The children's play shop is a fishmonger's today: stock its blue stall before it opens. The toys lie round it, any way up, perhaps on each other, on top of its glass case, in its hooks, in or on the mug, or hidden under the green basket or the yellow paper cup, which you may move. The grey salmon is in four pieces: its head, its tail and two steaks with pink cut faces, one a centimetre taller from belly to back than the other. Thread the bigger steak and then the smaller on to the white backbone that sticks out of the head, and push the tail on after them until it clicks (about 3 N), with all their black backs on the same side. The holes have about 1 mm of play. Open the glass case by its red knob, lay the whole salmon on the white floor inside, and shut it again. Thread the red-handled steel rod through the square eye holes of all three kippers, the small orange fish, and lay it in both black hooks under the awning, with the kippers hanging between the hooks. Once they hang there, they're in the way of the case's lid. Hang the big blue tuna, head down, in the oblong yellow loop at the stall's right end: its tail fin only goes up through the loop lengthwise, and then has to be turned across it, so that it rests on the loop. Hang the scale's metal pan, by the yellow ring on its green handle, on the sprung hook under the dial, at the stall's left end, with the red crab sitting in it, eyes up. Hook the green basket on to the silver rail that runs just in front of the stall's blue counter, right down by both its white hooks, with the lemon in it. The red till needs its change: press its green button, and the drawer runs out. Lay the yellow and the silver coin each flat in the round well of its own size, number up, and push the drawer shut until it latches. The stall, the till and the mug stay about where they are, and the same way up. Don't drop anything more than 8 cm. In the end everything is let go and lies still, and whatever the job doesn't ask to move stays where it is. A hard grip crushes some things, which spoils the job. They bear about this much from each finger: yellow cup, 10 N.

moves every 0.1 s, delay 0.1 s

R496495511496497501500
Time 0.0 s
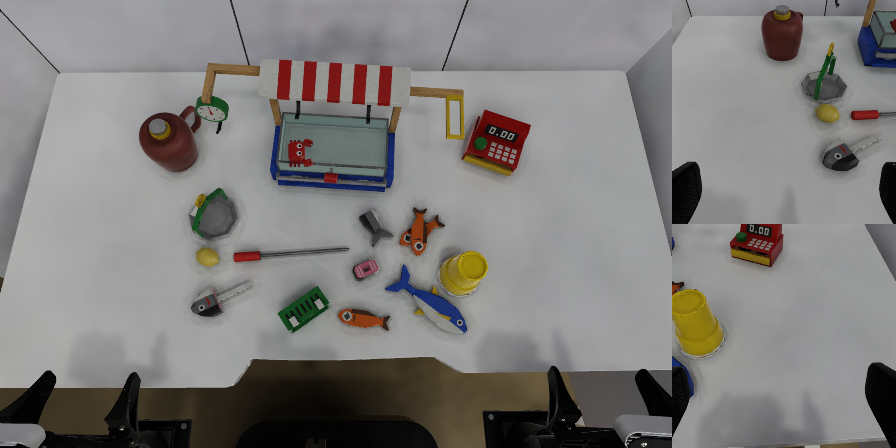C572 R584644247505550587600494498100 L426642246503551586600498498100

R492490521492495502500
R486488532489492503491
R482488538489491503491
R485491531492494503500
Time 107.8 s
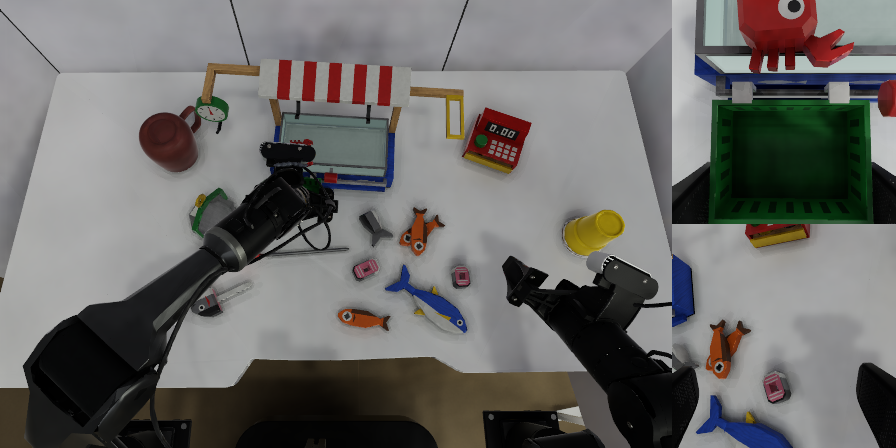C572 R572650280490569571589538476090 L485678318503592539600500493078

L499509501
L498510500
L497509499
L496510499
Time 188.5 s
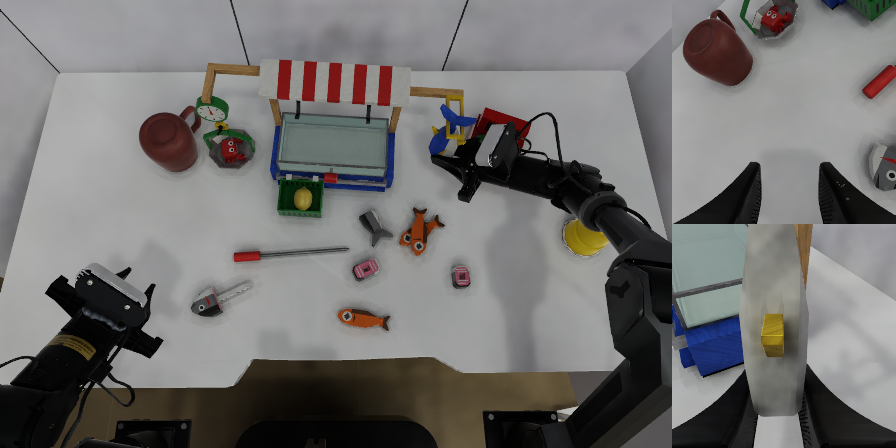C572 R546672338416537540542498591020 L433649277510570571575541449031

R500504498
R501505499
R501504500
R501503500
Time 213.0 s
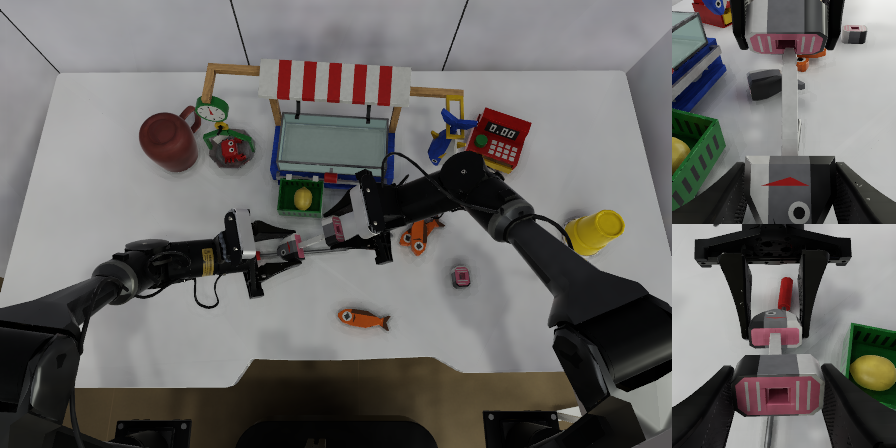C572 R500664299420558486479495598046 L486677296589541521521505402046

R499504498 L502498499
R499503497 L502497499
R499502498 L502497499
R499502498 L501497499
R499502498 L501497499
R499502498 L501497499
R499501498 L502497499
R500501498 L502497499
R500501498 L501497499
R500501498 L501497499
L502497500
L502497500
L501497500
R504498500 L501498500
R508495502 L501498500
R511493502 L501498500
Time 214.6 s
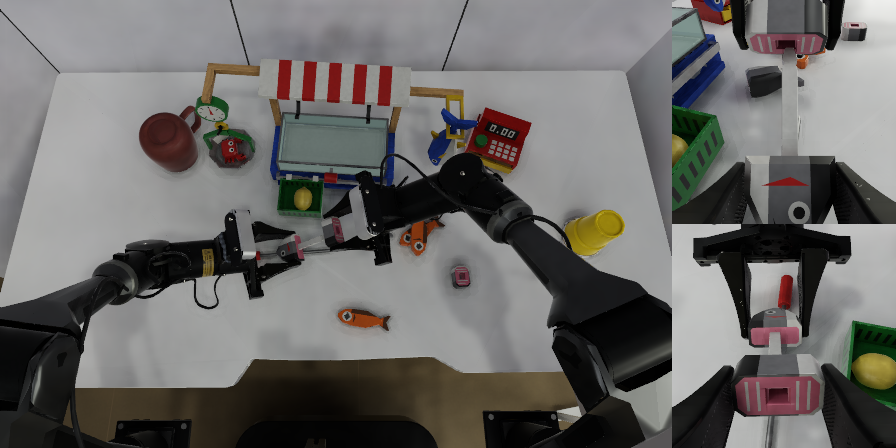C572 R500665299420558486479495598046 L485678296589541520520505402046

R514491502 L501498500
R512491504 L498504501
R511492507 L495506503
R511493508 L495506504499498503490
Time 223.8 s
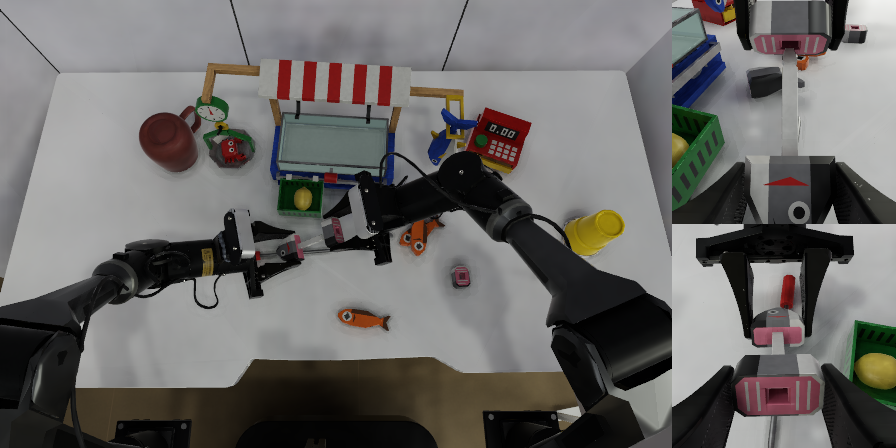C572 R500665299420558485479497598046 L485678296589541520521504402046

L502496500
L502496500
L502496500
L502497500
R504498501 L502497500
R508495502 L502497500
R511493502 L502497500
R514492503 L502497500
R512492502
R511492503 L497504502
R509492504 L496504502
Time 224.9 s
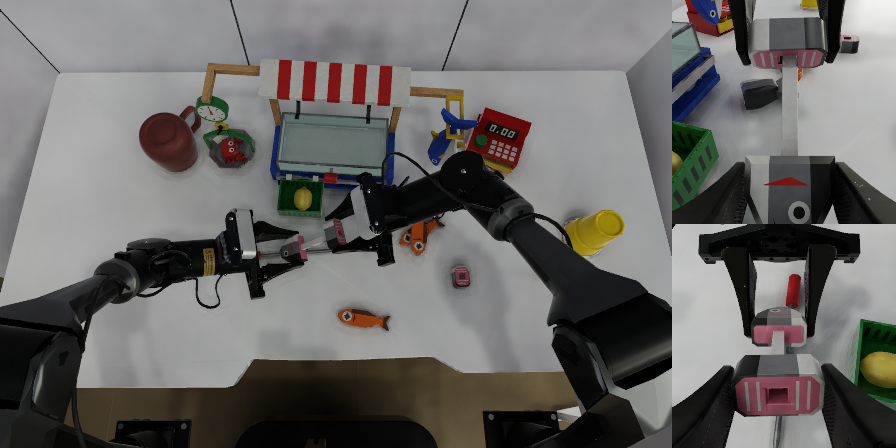C572 R501665298420558483477498597046 L487676295590538518519504402046

R509492504 L496504502
R509492504 L496504502
R509492504 L497503502
R507493503 L497503502
R504494502 L498502501
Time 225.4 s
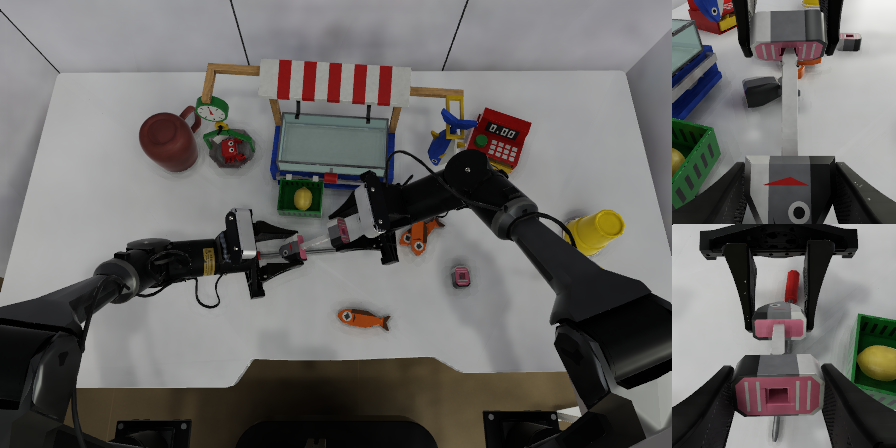C572 R503665299421559483478498597046 L486676296590539519519504402046

R500494501 L498503500
R499495500 L499502499
R499497500
L500502499
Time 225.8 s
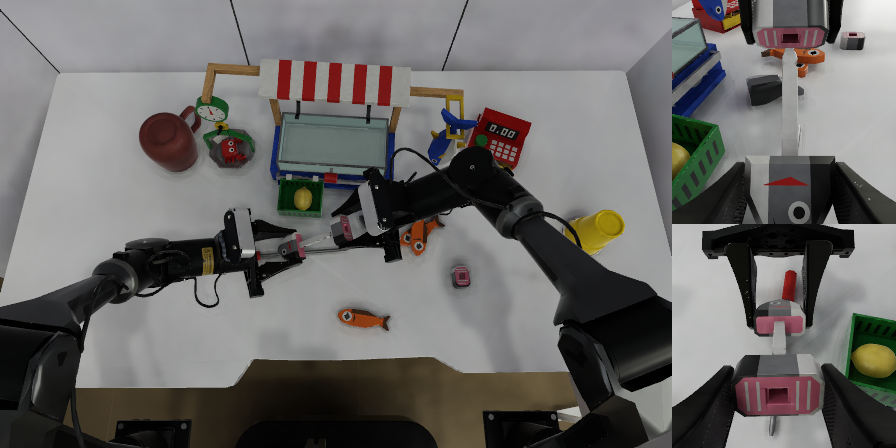C572 R503663299421559484478497597046 L486676296590539520520504402046

hold
hold
R497500499
R495501499
R496501499
R497501500
R498501501
R498501501
R498501501
R498501501
R498501501
R499501501
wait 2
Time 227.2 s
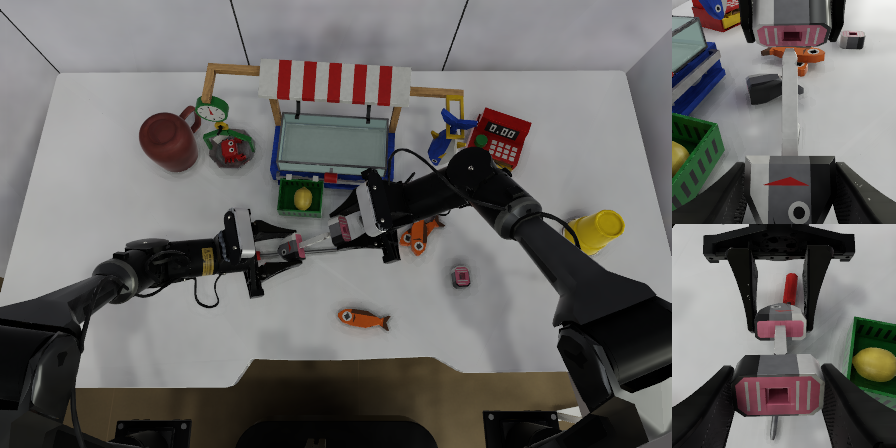C572 R502663299420558484478497597046 L486676296590540520520504402046

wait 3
R499502499
R498503499
R496504499
R496505498
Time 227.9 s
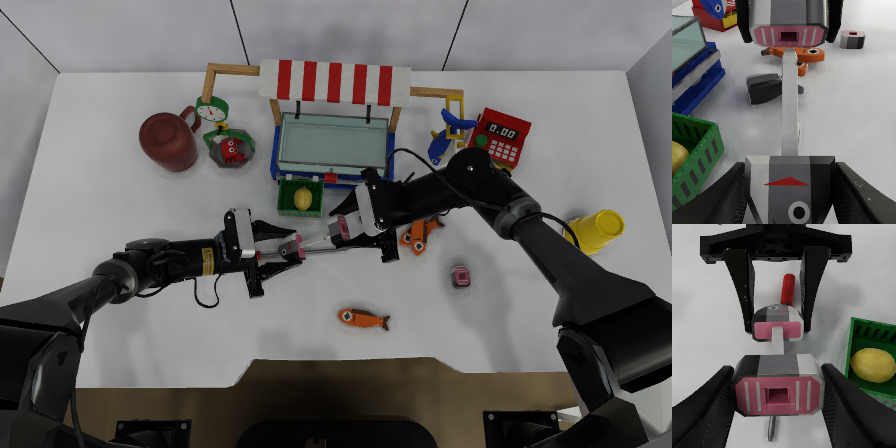C572 R502663299420558485478496598046 L486676296590540520520504402046

R495506498
R495507498
R496507498
R496507498
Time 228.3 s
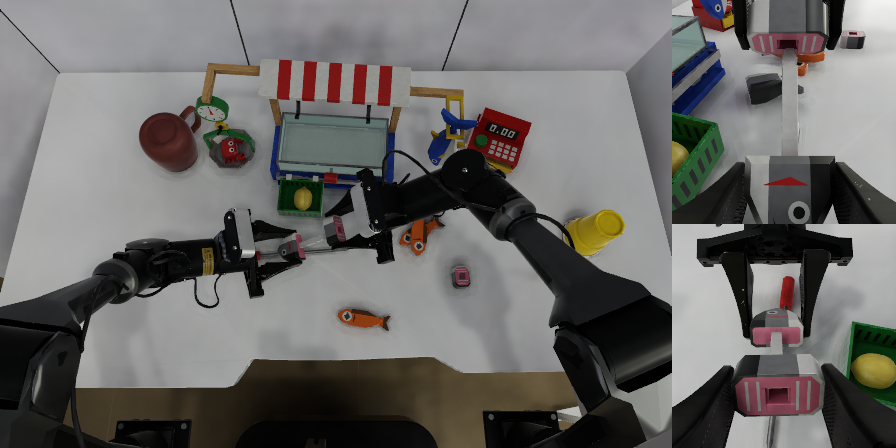C572 R500664299420558485479496598046 L486677296590540520520504402046

R497506498
R498506497
R498505497 L501498499
R498505497 L501498499
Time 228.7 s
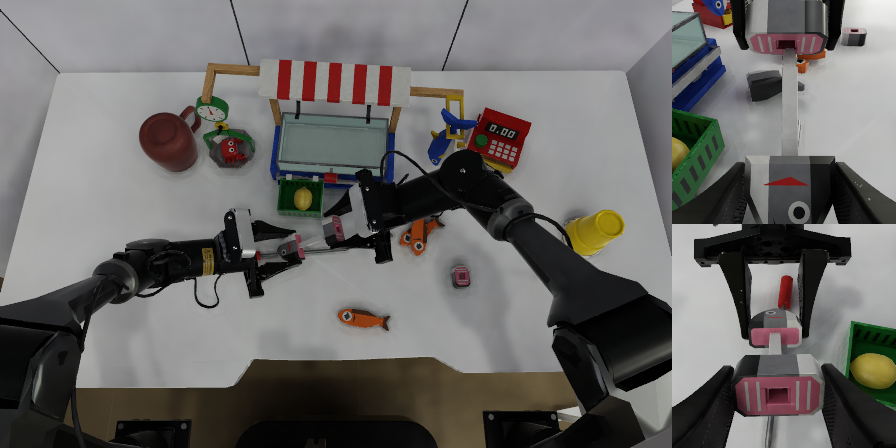C572 R500664299420558485479496598046 L486677296589540520521503402046

R498505497 L501498499
R498505497 L501498500
R499505497 L501497500
R499504497 L501497500
R499504497 L501497500
R499503497 L501497500
R499503498 L502497500
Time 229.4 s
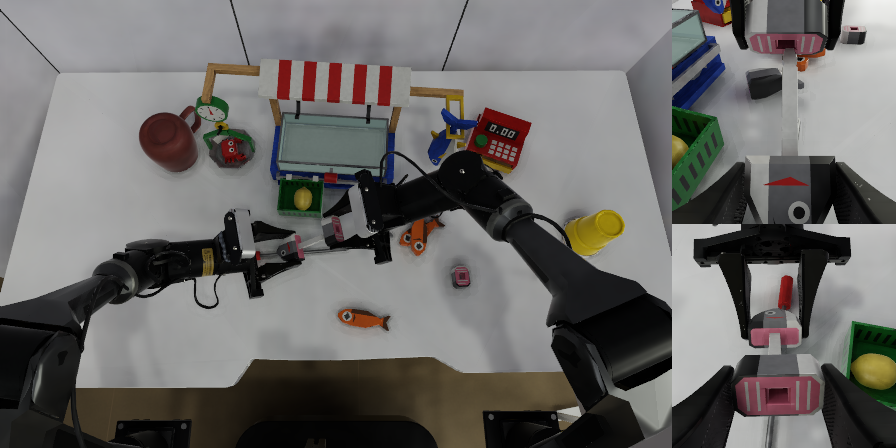C572 R500665299420558485479496598046 L485677296589541520520504402046

R499502498 L502497500
R499502498 L501497500
R500502498 L502497500
R500502498 L502497500
L501497500
L502497500
R504498500 L501497500
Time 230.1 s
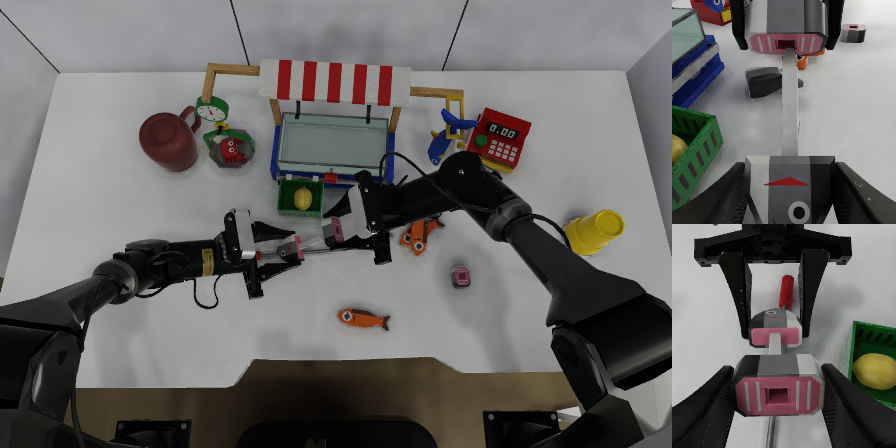C572 R500665299420558485479496598046 L485678296589541520520504402046

R508495502 L501497500
R511493502 L501497500
R514491502 L501498500
R513492503
R511492504 L498503502
R510492506 L496505503500499503490
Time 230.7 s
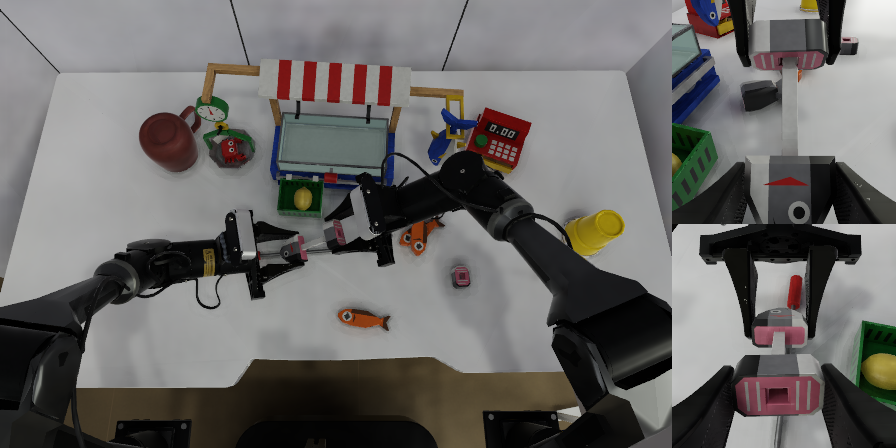C572 R500665297420558482477498597046 L487675295591538519519504402046

R510492506 L496505503500498503490
R510492506 L496505503500498503490
R510492506 L496505502
R508492506 L497504501
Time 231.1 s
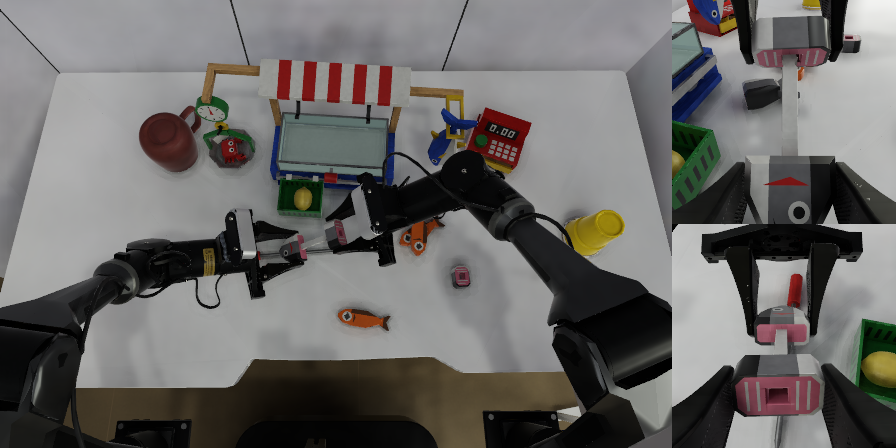C572 R501665298421558482477498597046 L487676296590539519519504402046

R505493504 L498503501
R501493502 L498503501
R499494501 L498503500
R498496501 L499502500
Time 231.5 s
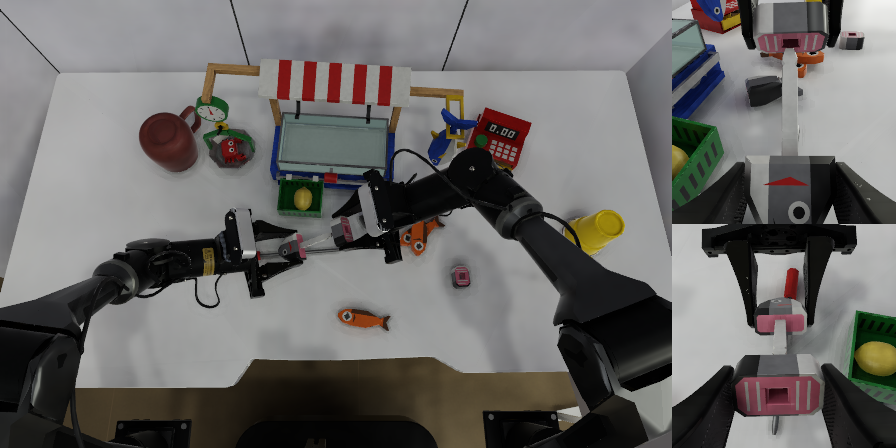C572 R503664299421559483478498597046 L486676296590540520520505402046

R499497501
R499498501
hold
hold
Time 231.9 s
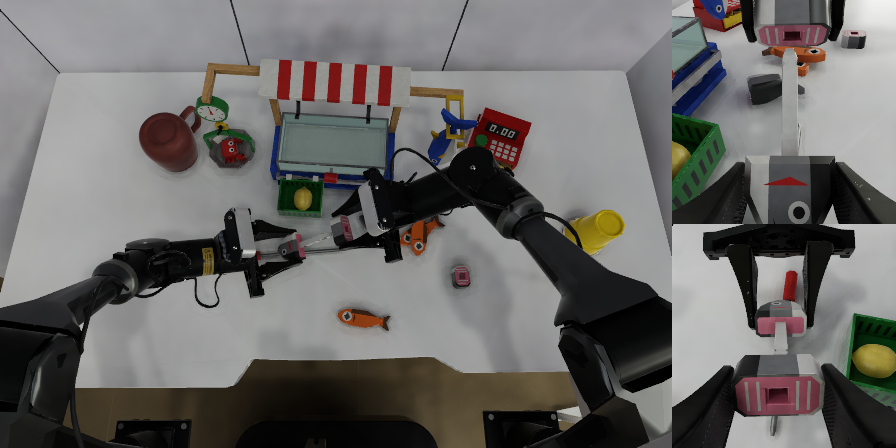C572 R503663299421559484478497597046 L486676296589540520520504402046

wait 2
R497501499
R496502499500500501500
R496502499
R498502500
R498503500
R498503500
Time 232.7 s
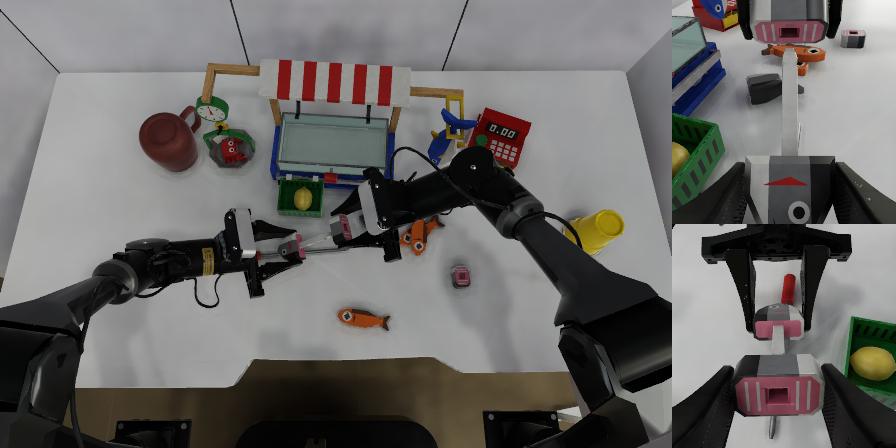C572 R503663299420558484478497598046 L486676296589540520520504402046

R499503500
R499503500
R499503500
R500503500
R500503500
R501503500
R500502500
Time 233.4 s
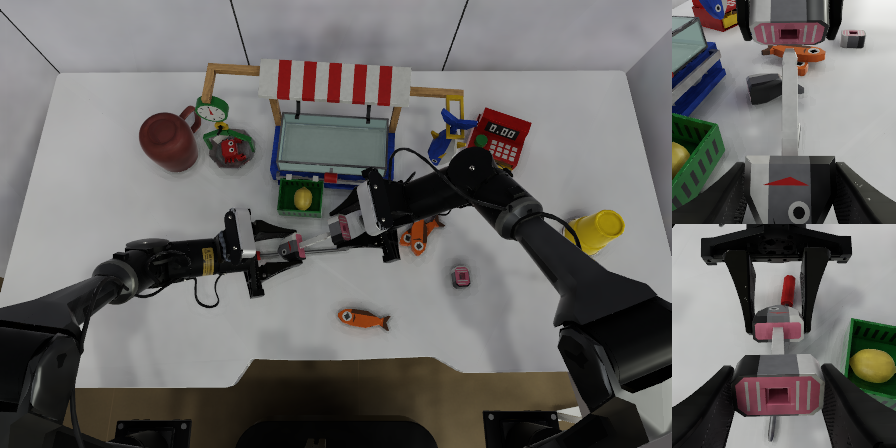C572 R502663299420558484478496598046 L486676296589540520520504402046

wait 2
R499502499
R499503499
R497504499
R496504499
R495504499
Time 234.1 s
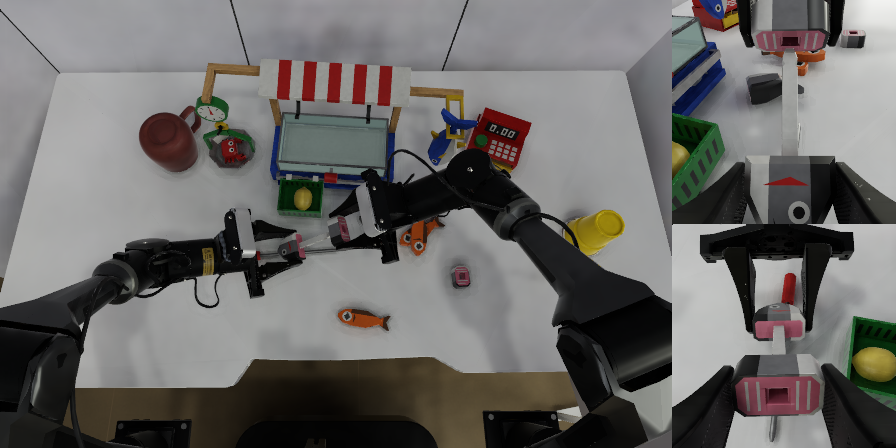C572 R502664299420558484478497598046 L486676296589540520520504402046

R495504499
R495504500
R495503500
R496502500
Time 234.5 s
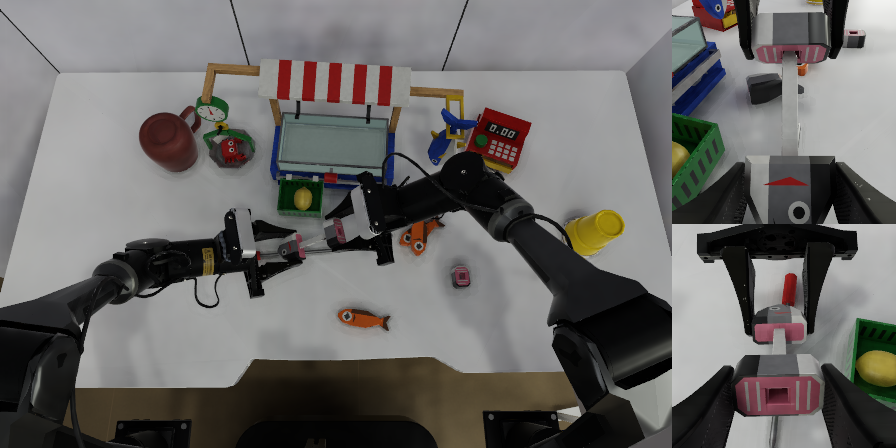C572 R500666298420558484478497598046 L486676296589540520520504402046

R498500500
hold
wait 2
R494504499
R489508498
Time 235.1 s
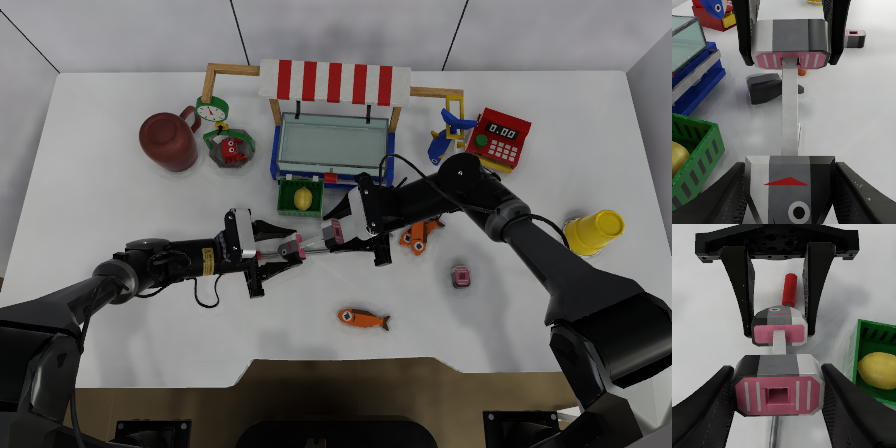C572 R499666298420558484478497598046 L486676296589540520520504402046

R484511497
R483512497
R488508498
R490507499
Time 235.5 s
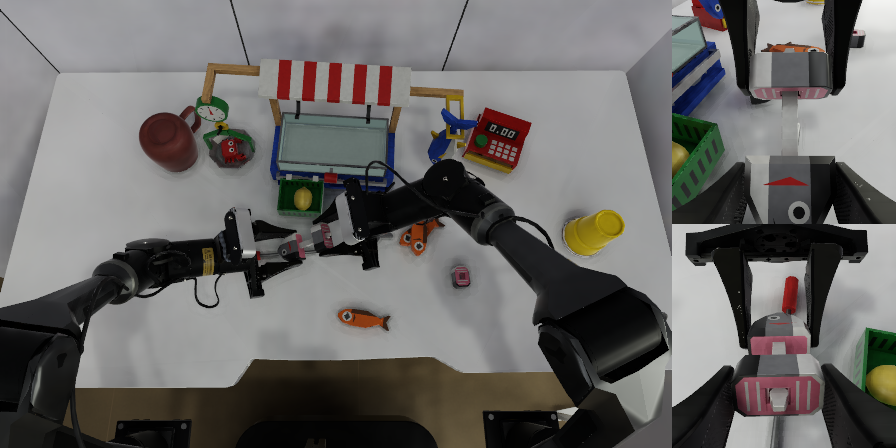C572 R494670297420558484478497598046 L486676296589540520520504402046

R491506499
R490506499
R492505499
R492504499
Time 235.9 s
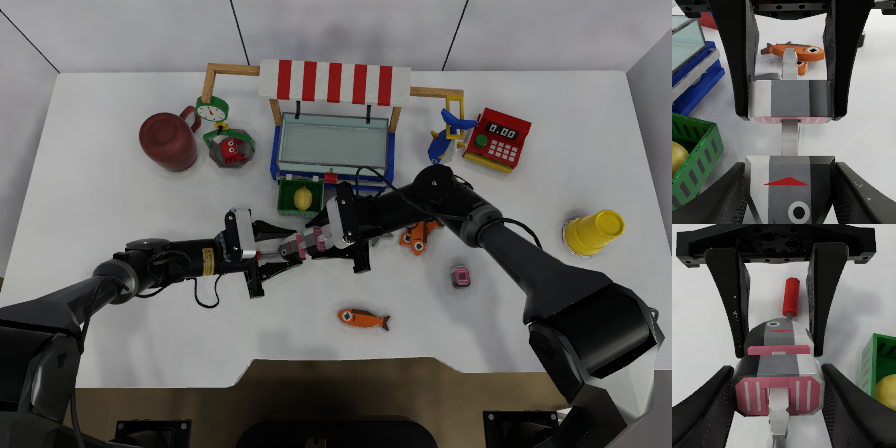C572 R492672297420558484479497598046 L486677296589540520520504402046

R493504500
R492504500
R492504500501499501500
R494502500
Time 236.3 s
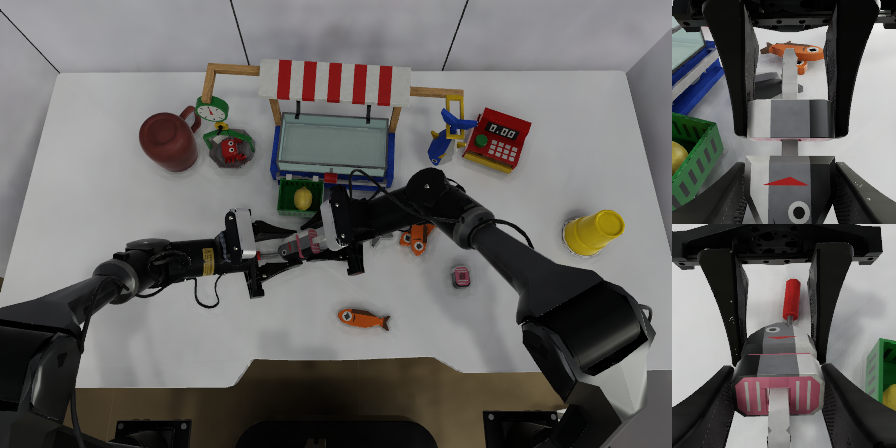C572 R490673296420558484479497598046 L486677296589540520520504402046

R496501500
R498500501
hold
hold
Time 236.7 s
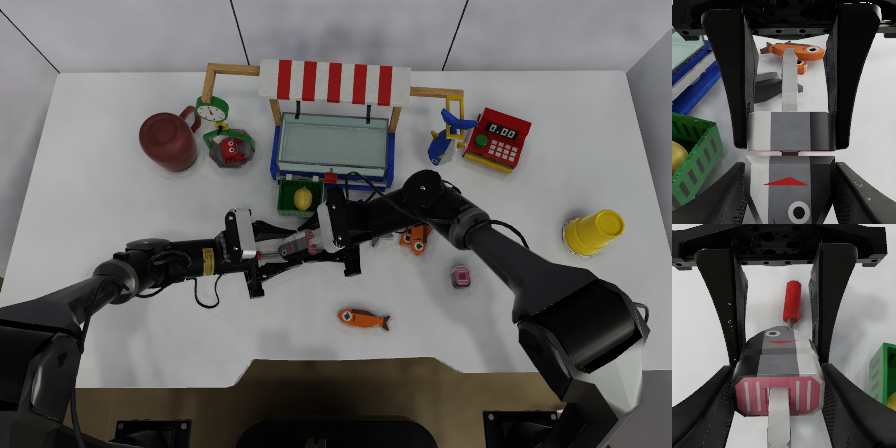C572 R489674296420558484478497598046 L486677296589540520520504402046

hold
hold
hold
hold
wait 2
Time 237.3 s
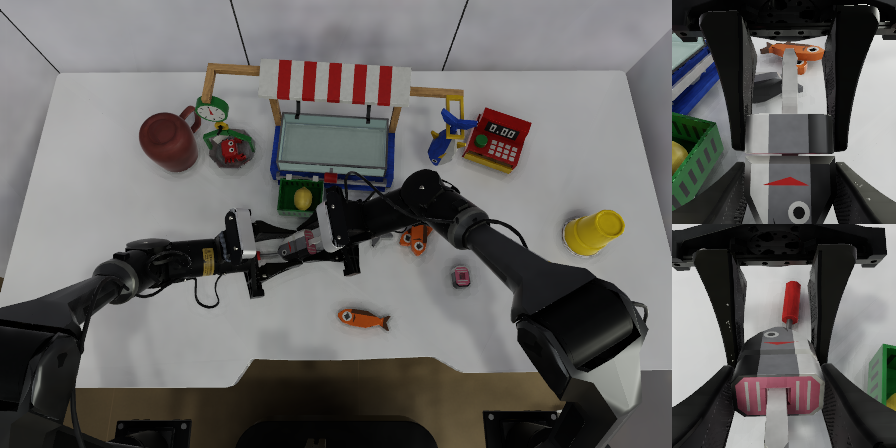C572 R488674296420557484478497598046 L486677296589540520520504402046

R500499500500500500514
R500499499500500500510
R501499499500500500505
hold
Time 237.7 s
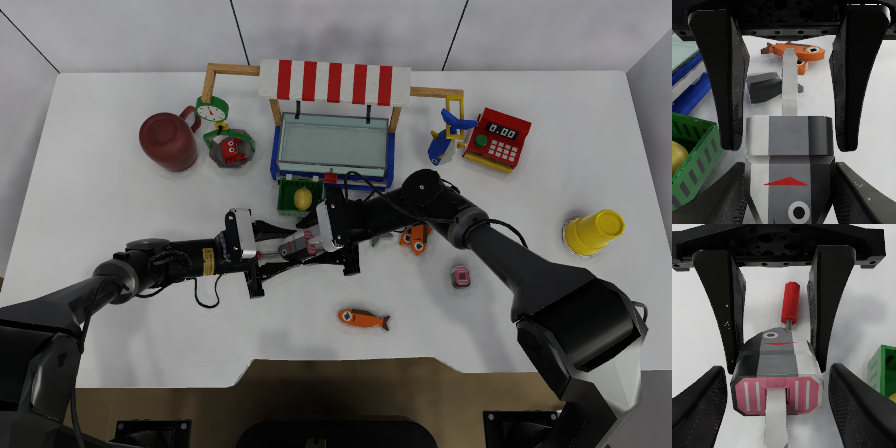C572 R488674297420557484478496598057 L486677296589540520520504402046

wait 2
R509495501
R517490503
R523485503
R527483502
R520489500 L490499497500498500490
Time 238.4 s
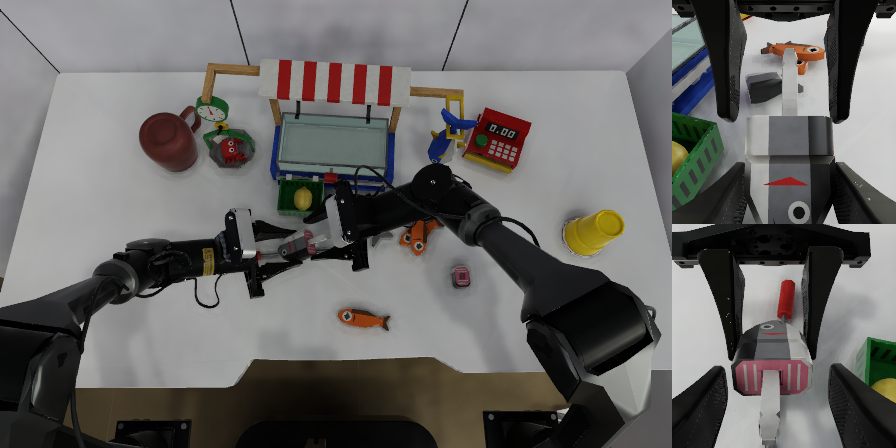C572 R494670299419557485478494597056 L486677296589540520520504402046

R511495497 L479497495500496500490
R505499496 L468500490500494500490
R503500496 L463504486500494501490
R502500496 L474505487501497501490
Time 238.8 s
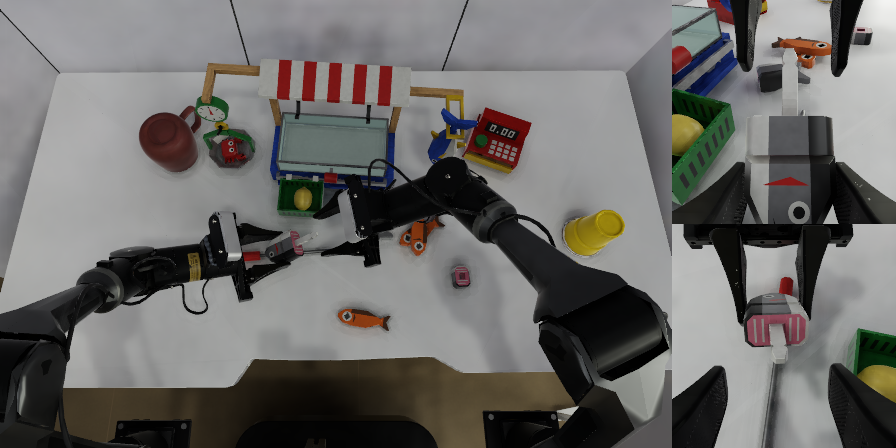C572 R496668299419557485478494597056 L477677294588540526528502404046

R516500493498500495500 L488503491
R529500490497500490500 L498500494
R539501487498500486500 L500499495
R543501486498500484500 L500500495
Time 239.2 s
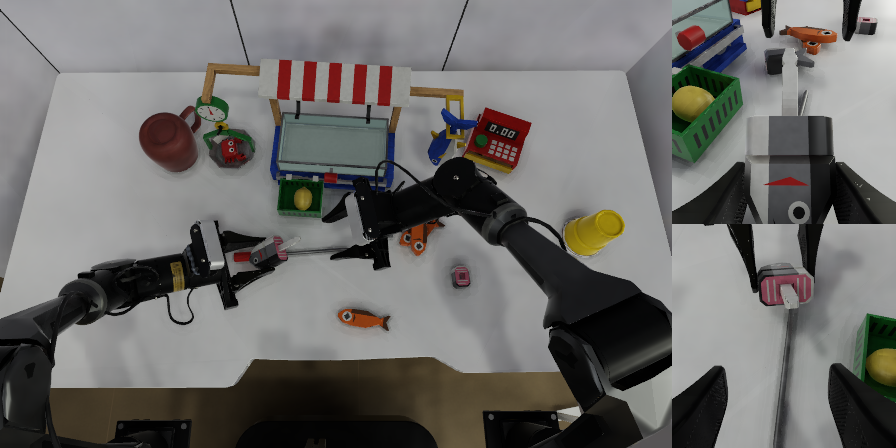C572 R503668296424563484477498597056 L474677293587541528530503405046

R538502486498500485500 L500500496
R539503486498501483500 L501500497
R540503485499501482500 L500500498
R533503488499501485500
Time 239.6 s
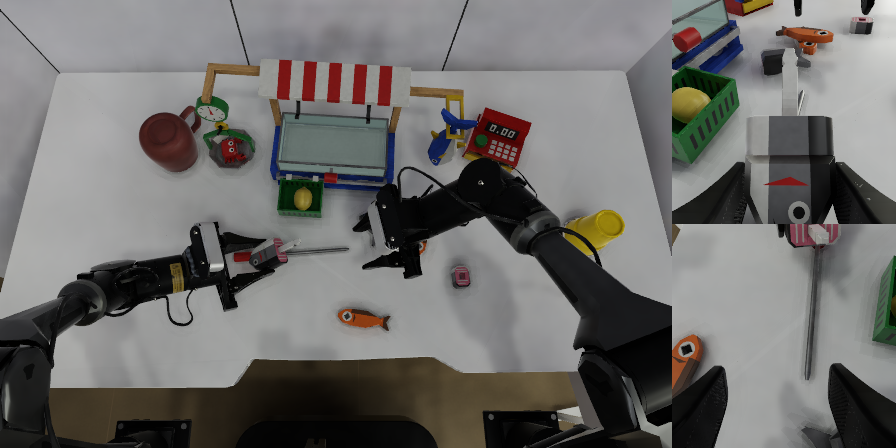C572 R516667292437576483477502597056 L474677292587541527528504404046

R535504488500502484504
R538505487500503481500
R529504491500502486500
R531506492501503484500
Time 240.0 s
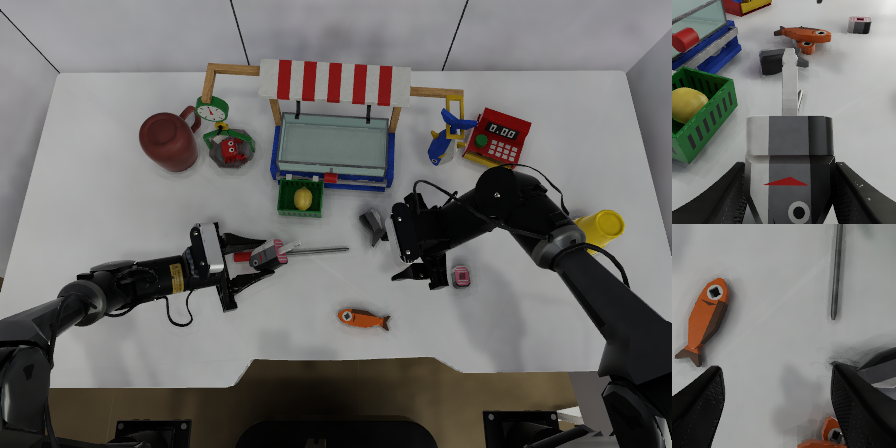C572 R527668288452586485480505598060 L474677292587541527528504404046

R534507492502504483500
R540510492503505479500
R542512494504506478500
R541514498505506479500
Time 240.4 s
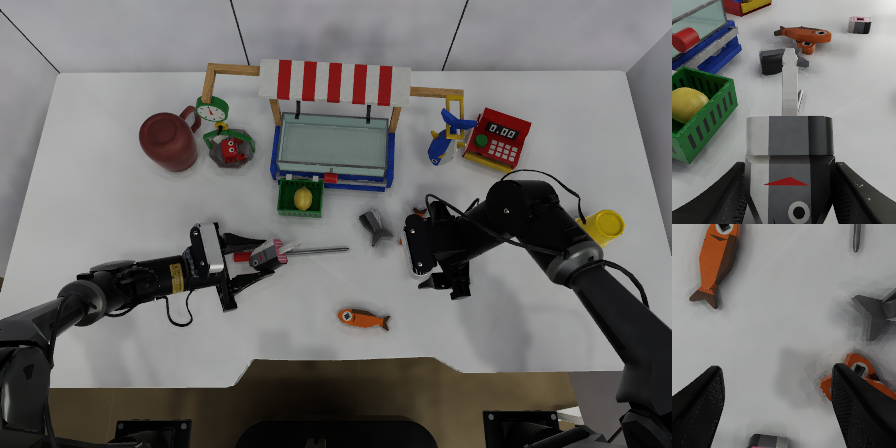C572 R539670286470595489485507599060 L474677292587541527528504404046

R537514501506506482500
R529512503505505486500
R523510505505504489500
R518509505505503491500
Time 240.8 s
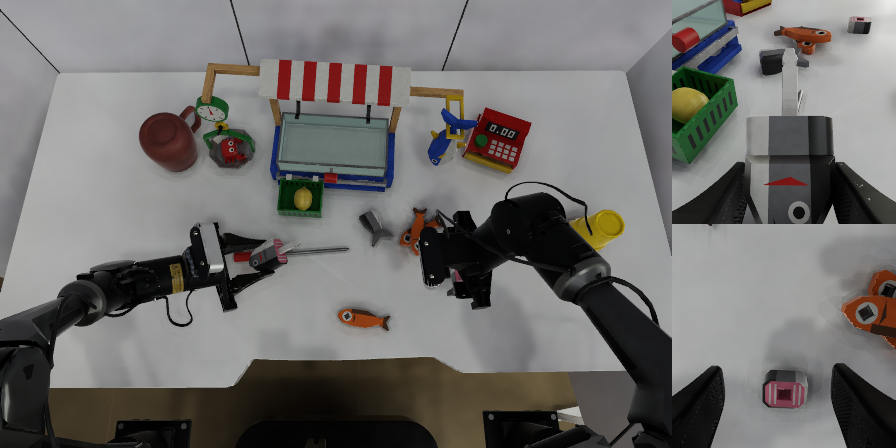C572 R549673284486599492490506599060 L474677292587541527528504404046

R515508505505502493500
R512507505504502494500
R510505505504501495500
R508505504504501496500
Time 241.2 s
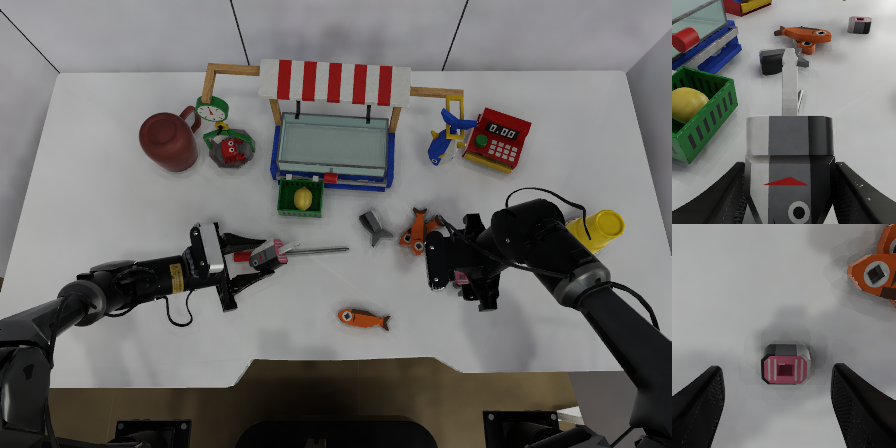C572 R555676285494600495494504600060 L474677292587541527528504404046

R508505504504501497500
R507505505503501497500
R506504505503501497500
R504503505503501498500
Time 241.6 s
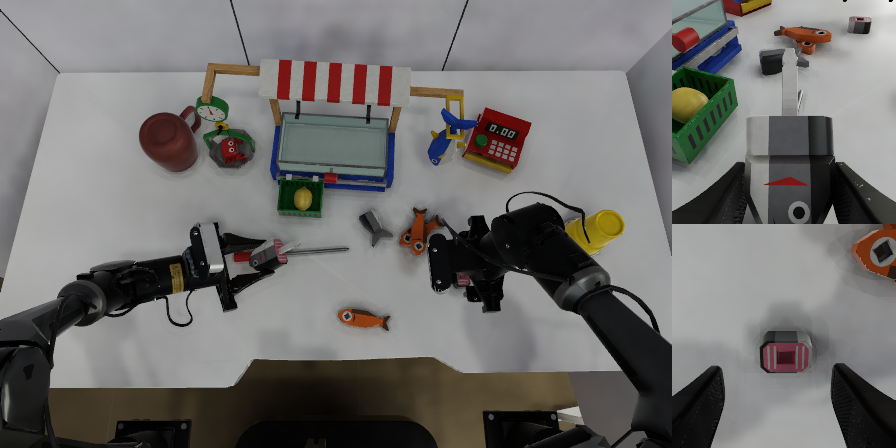C572 R557677285498600497495503600060 L474677292587541527528504404046

R502503504
R500502504
R500501504
R499501504
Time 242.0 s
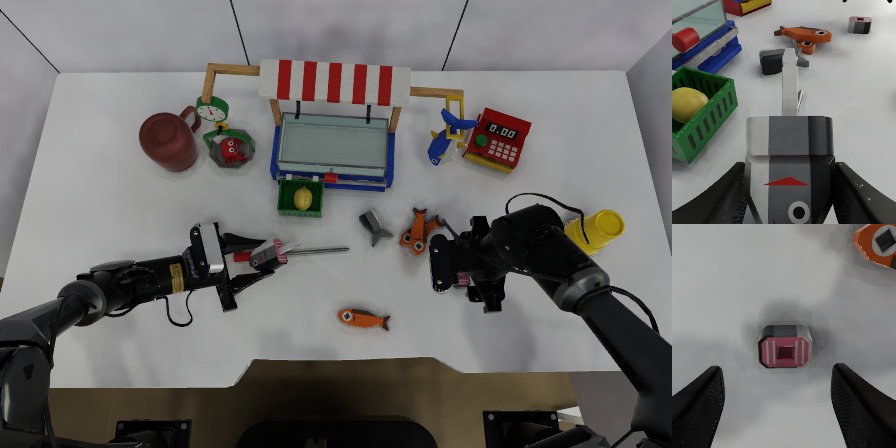C572 R558677285499600497495503600060 L474677292587541527528504404046

R499501504
R500501503
R500500502
hold
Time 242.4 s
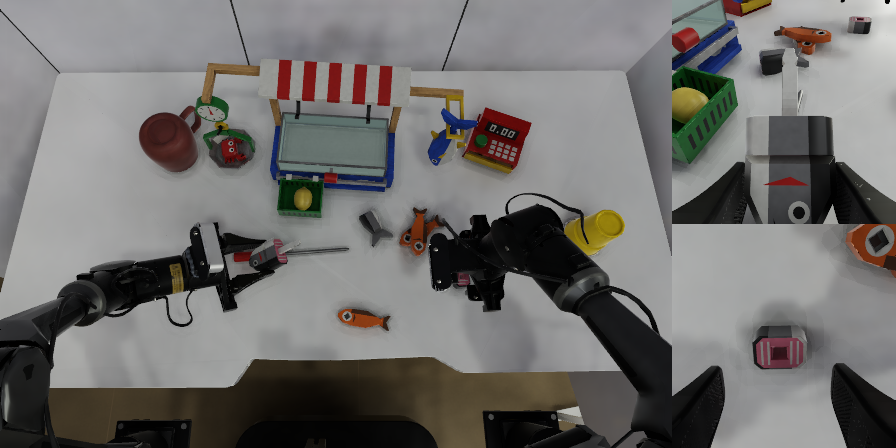C572 R558677285499600499495501600060 L474677292587541527528504404046

hold
hold
R499509501
R499516501
R499516501
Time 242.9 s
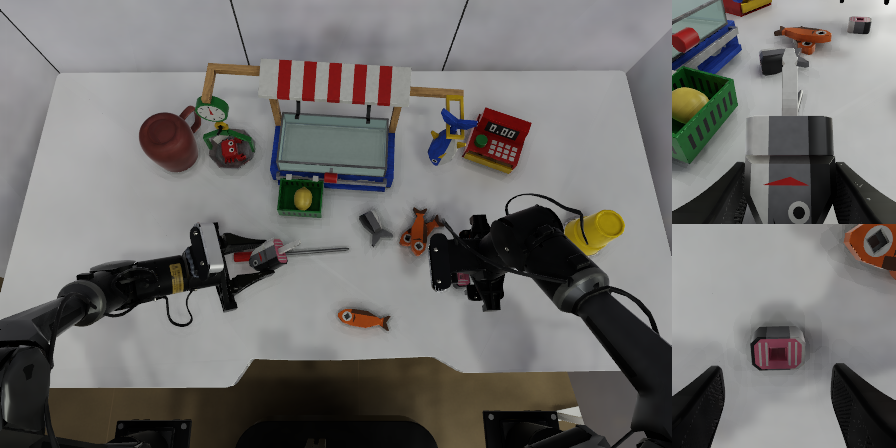C572 R558679286499600500495499600060 L474677292587541527528504404046

R499518500
R499517500
R499516499
R500515499
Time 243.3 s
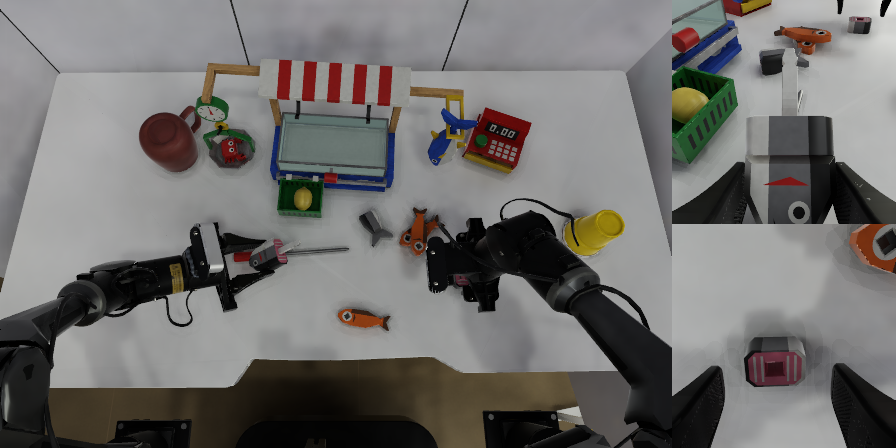C572 R558683286499600501495499600060 L474677292587541527528504404046

R500512499
R500512499
R500512499
R500513499
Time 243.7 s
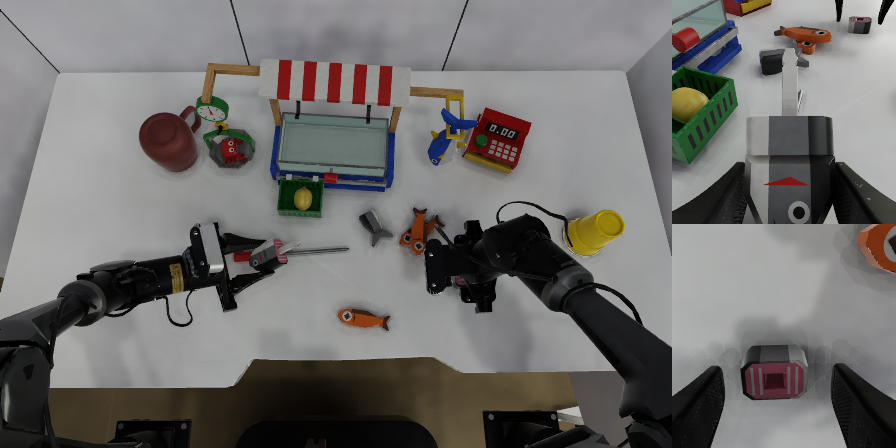C572 R558686286499600501495499600060 L474677292587541527528504404046

R500511499
R500508499
R500505499
R500504498
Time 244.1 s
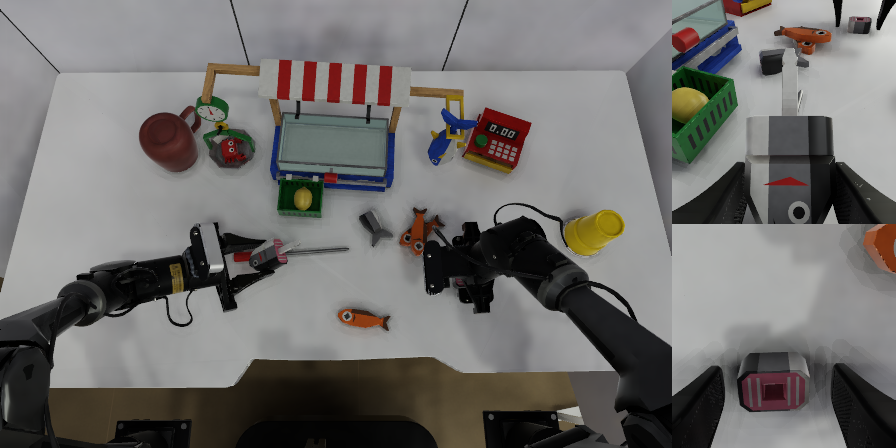C572 R557687286499600501495499600060 L474677292587541527528504404046

R500504498
R500503498499500500495
R500502499499500500495
R500501500500500500490
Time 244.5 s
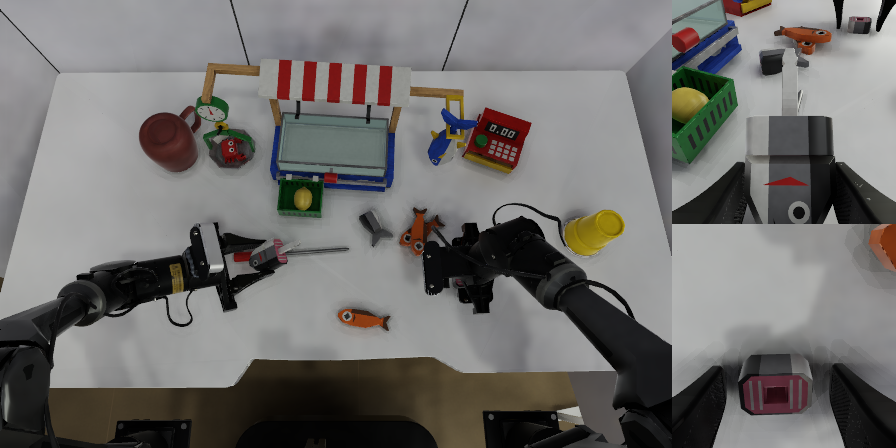C572 R558688286499600500495500600055 L474677292587541527528504404046

R500501500500500500490
R500500500500500500490
R500500500500500500490
R500500500500500500490
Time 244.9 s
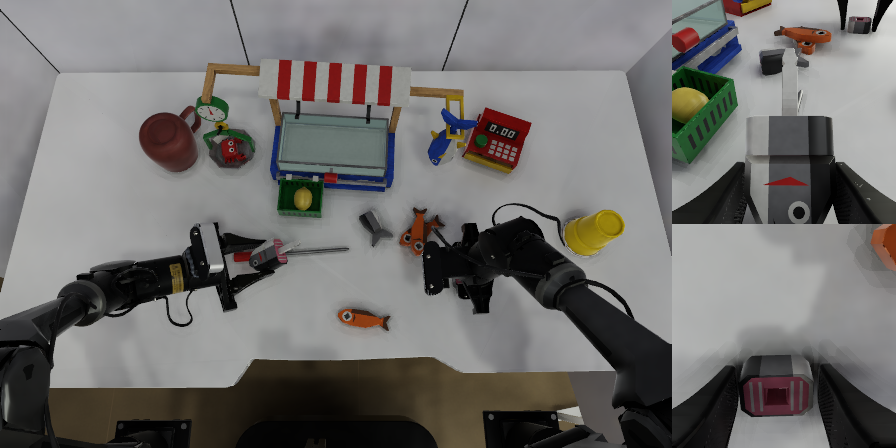C572 R558688286499600500495500600040 L474677292587541527528504404046

R500500500500500500490
R500500500500500500490
R500500500500500500495
R500500500500500500495
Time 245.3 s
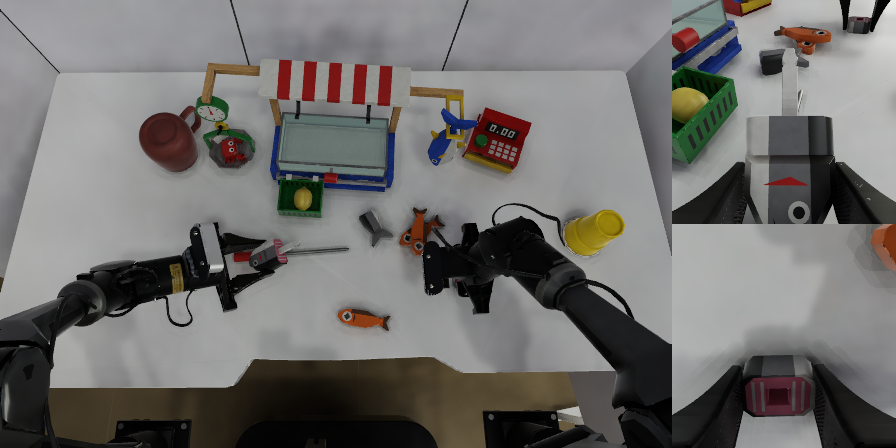C572 R558688286499600500495500600037 L474677292587541527528504404046

R500500500500500500495
R500500500500500500505
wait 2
R500490500
R501480500
R491476501499499503500
R482473502499498507500
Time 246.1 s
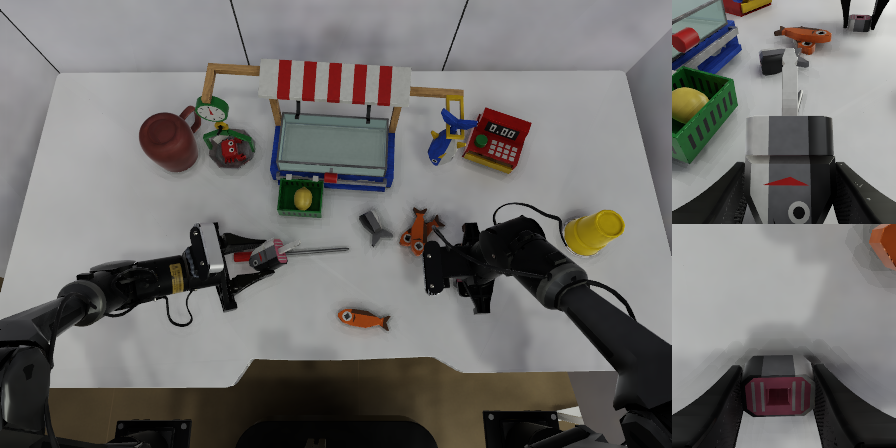C572 R558686286499600499496501600037 L474677292587541527528504404046

R467471503497496513500
R456468503495495518500
R452468503495494521500
R452472502494494521500
